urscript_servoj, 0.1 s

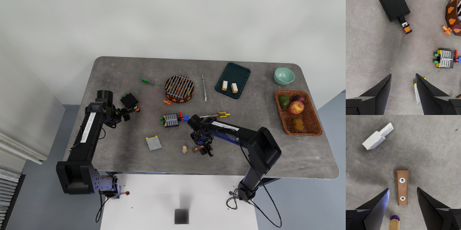R joints 41 100 62 -49 -3 105, 222 -105 24, -1 1 -100, -89 -46 1, 46. L joints 1 78 65 -54 14 -17, 312 270 156, 36 -21 -91, 21 -93 30, 37. Camera -126 47 979, 49 -1 -87, 1 -100 2
servoj([0.7086, 1.7380, 1.0753, -0.8519, -0.0464, 1.8310]) # right
rq_move(122) # right
servoj([0.0214, 1.3667, 1.1411, -0.9343, 0.2482, -0.3028]) # left
rq_move(147) # left

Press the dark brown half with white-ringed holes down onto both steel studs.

servoj([0.7082, 1.7590, 1.0626, -0.8190, -0.0467, 1.8225]) # right
rq_move(120) # right
rq_move(143) # left
